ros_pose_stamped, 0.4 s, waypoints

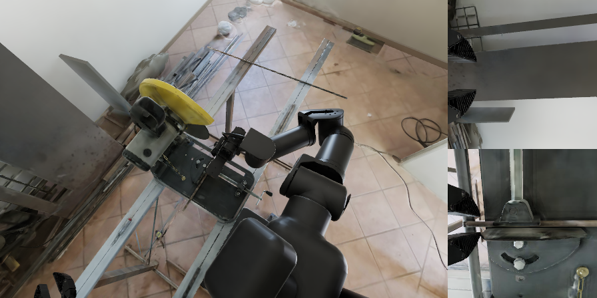R 333 -294 77, 27 0 -96, 96 1 27, 21. L 482 324 291, 93 -27 -24, -28 -96 -1, 36. Camera 134 -17 1025, 19 -31 -93, -85 -53 0
right_pose: {position: {x: 0.3326, y: -0.2938, z: 0.0766}, orientation: {x: 0.695, y: 0.705, z: 0.099, w: 0.097}}
right_gripper: {position: 0.0211}
left_pose: {position: {x: 0.4820, y: 0.3237, z: 0.2911}, orientation: {x: 0.779, y: -0.116, z: 0.610, w: 0.085}}
left_gripper: {position: 0.0365}

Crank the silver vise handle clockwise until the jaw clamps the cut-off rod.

right_pose: {position: {x: 0.3317, y: -0.3027, z: 0.1015}, orientation: {x: 0.692, y: 0.703, z: 0.117, w: 0.115}}
right_gripper: {position: 0.0218}
left_pose: {position: {x: 0.4821, y: 0.3239, z: 0.2916}, orientation: {x: 0.779, y: -0.116, z: 0.611, w: 0.085}}
left_gripper: {position: 0.0362}
